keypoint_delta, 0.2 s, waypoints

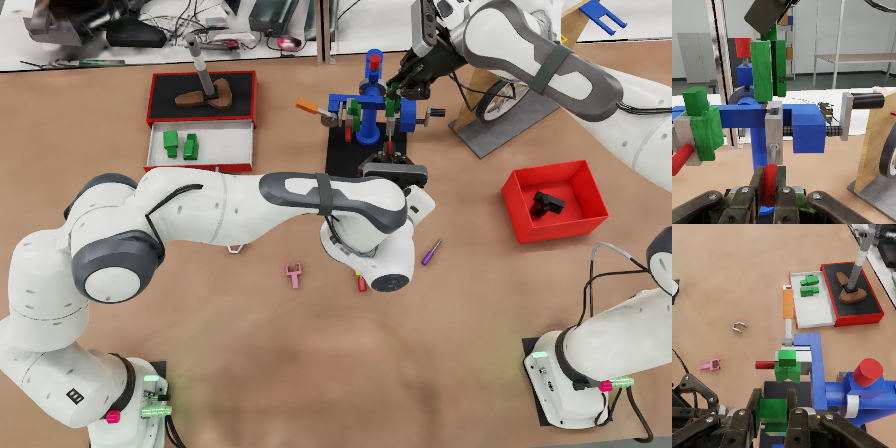R 110 829 673, -64 77 2, 4 1 100, 25. L 111 954 607, 7 26 96, 100 0 -8, 14. Camera 1267, -1 91 41, 100 1 0

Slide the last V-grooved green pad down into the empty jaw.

R495506505500499526498498477 L500500500486500501514500499
